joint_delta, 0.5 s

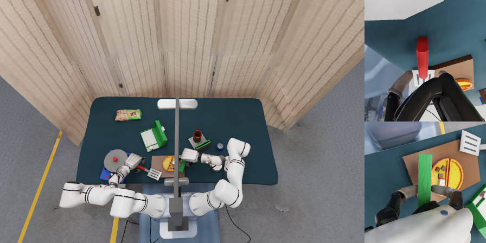R joints 65 -86 -25 -84 -94 74 0, 274 -45 86, -12 37 -92, 32 89 32, 21, tips 14 95 118, 4 118 149, -8 78 94, -25 81 77, -43 76 77. L joints -13 -70 -9 -104 93 46 26, 276 238 60, -19 -51 -84, 89 -44 7, 44, tips 22 91 124, 45 128 144, 34 76 79, 51 74 70, 61 80 51. Camera -149 -3 1396, 49 -3 -87, -5 -100 1

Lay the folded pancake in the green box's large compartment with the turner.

R500500500500500500500479t500500500i500500500 L502465502524494497519499t500500499i500499500
